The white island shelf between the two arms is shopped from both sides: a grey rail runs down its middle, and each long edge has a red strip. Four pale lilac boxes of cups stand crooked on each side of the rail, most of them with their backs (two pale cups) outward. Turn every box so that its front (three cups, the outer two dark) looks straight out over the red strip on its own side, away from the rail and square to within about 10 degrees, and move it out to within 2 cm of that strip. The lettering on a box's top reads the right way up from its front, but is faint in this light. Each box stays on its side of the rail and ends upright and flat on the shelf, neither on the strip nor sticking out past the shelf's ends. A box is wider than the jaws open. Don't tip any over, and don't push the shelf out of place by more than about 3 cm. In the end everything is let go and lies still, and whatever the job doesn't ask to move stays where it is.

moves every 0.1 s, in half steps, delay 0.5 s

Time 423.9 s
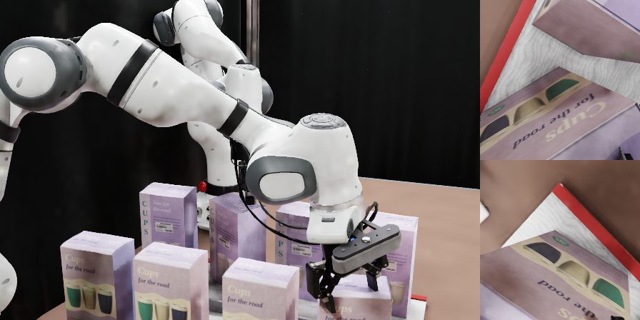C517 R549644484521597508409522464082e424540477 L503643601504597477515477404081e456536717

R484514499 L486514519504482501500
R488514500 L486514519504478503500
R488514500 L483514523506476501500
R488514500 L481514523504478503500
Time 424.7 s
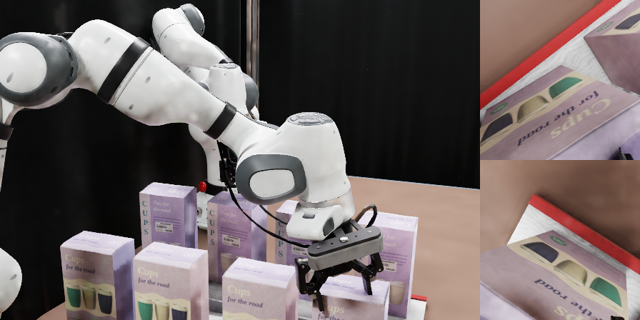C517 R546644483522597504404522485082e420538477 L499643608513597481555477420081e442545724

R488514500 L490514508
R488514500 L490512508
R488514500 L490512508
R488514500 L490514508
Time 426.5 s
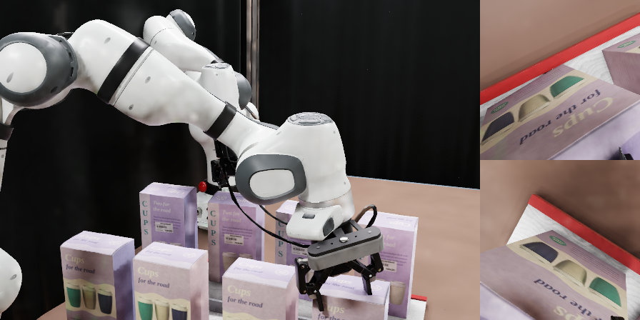C517 R545644483521598503404522483082e419538475 L497643611515597483567477429081e436551727

R434414494511516504500 L530410512496488509500
R431414496511516504500 L530414512496486509500
R433418498509516504500 L532416515496486511500
R433420500507516504500 L532414515496488511500
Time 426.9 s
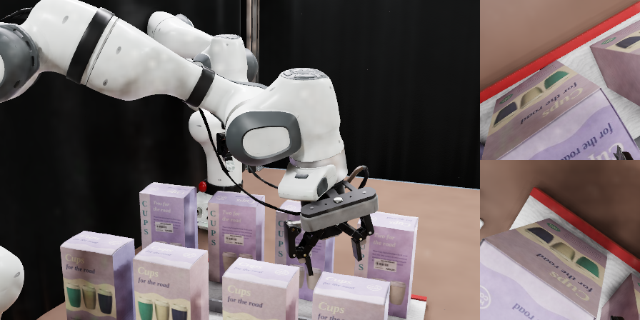C517 R540626482519598508404520480082e412532464 L499626613511598481565479427081e436553732

R431420498509514506500e441508459 L532414513498488512500
R431418496509514506500e443508468 L532416511498488512500
R433418496509516506500 L532414511498488512500
R433418500509516506500 L534416513498488512500e517476469
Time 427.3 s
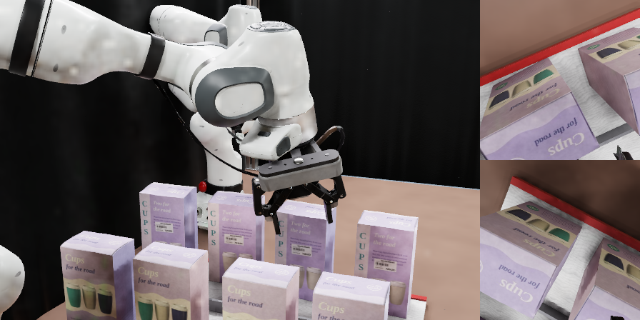C517 R525605482518597516402519495082e397531440 L506605616505597477574480436081e436552730

R433418498511516506500 L532416513498488510500e521474468
R433418498511514506500 L532414511498486510500
R433418498511514506500 L531414510498486512500
R433418500509516508500e463506502 L532414511497488514500
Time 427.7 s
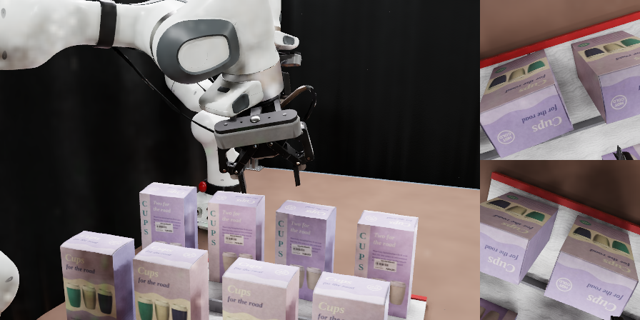C517 R511587482517596521401516507082e385532430 L513587619500596473581484444081e438549726

R433418498509516508500e465502509 L534414511497488514500
R435416499509514508500 L531414510498488512500
R435416499511514508500 L529412510498488512500
R433416498511514508500 L529412510497488514500
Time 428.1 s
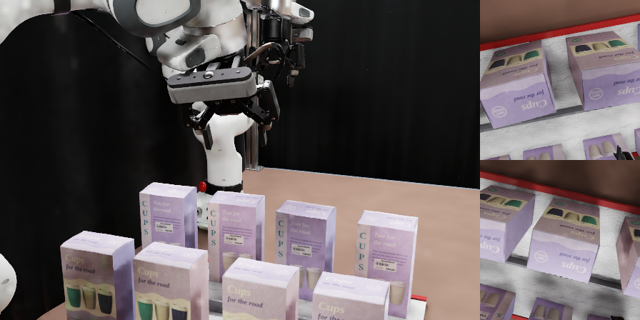C517 R496569481516595527402511519082e376535425 L520569621495595469587489453081e443543720

R463452500505508505500 L519448506500494508500
R490488500 L506486501
R510512502 L495506495
R506504501
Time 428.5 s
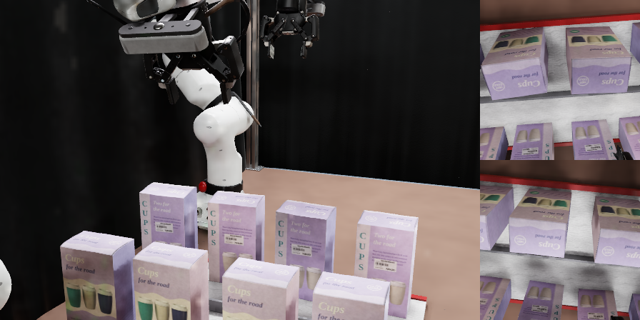C517 R484553482515594532404505529082e370536425 L526554624491594466592495460081e451538716

hold
hold
hold
hold
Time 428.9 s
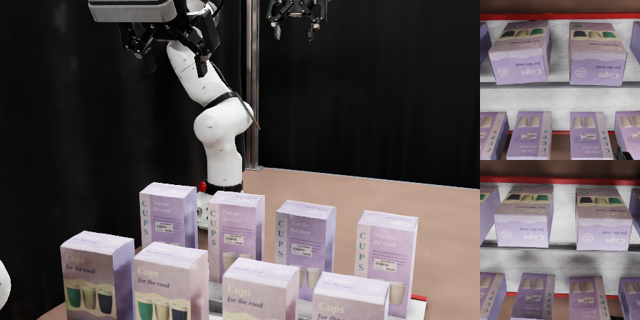C517 R476542481513593535406500535082e368537424 L530543625487593465594500465081e458534713

hold
hold
hold
hold
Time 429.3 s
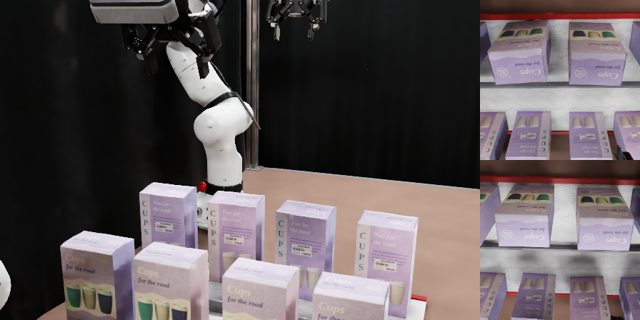C517 R476542481513593535406500535082e368537424 L530543625487593465594500465081e458534713

hold
hold
hold
hold
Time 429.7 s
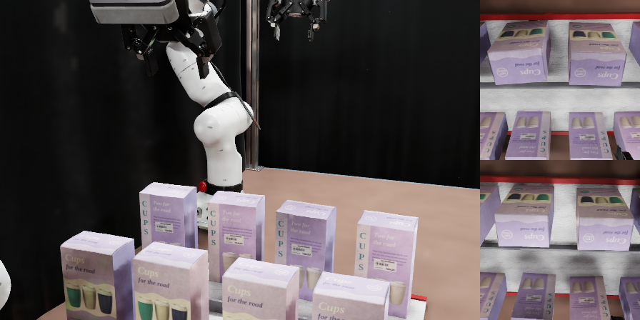C517 R476542481513593535406500535082e368537424 L530543625487593465594500465081e458534713

hold
hold
hold
